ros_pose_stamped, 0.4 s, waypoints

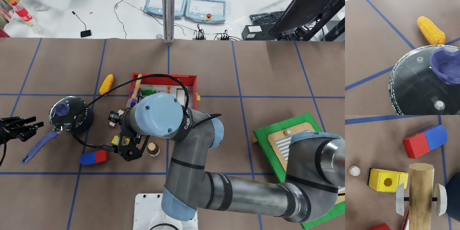R 360 130 254, 22 44 -87, 16 86 47, 35. L 409 547 130, 61 -36 -71, -51 -86 0, 41. Camera 188 -20 788, 36 -1 -93, 0 -100 1
right_pose: {position: {x: 0.3597, y: 0.1302, z: 0.2540}, orientation: {x: 0.106, y: 0.962, z: 0.237, w: 0.087}}
right_gripper: {position: 0.0353}
left_pose: {position: {x: 0.4087, y: 0.5472, z: 0.1297}, orientation: {x: 0.890, y: -0.245, z: 0.371, w: 0.099}}
left_gripper: {position: 0.0412}

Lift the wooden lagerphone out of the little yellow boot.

right_pose: {position: {x: 0.3590, y: 0.1290, z: 0.2527}, orientation: {x: 0.102, y: 0.963, z: 0.234, w: 0.092}}
right_gripper: {position: 0.0000}
left_pose: {position: {x: 0.4479, y: 0.4646, z: 0.2077}, orientation: {x: 0.802, y: -0.439, z: 0.389, w: 0.113}}
left_gripper: {position: 0.0421}
